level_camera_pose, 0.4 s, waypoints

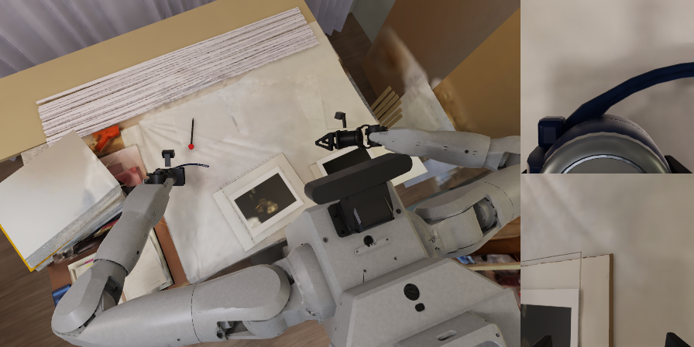R 250 1094 426, -78 61 13, 61 70 38, 53. L -333 1166 309, 0 93 37, 100 0 2, 55. Camera 1228, 1 97 26, 100 -1 0
R563773357422561513561570538053 L417792327500593537600500502055

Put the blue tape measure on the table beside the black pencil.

R563773357422561513561570538054 L437791361500593538600500502015
